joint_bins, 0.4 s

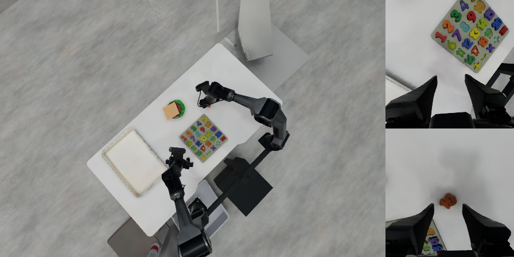R joints 16 127 -99 -1 66 32, 426 -178 43, 0 0 -100, -25 -97 0, 59. L joints -18 91 -52 -19 47 43, 275 169 98, 8 -27 -96, -73 -67 13, 60. Camera 290 79 943, 9 -8 -99, -66 -75 0

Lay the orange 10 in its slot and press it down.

128 128 128 127 128 129 155 181 102 152 106 145 155 155
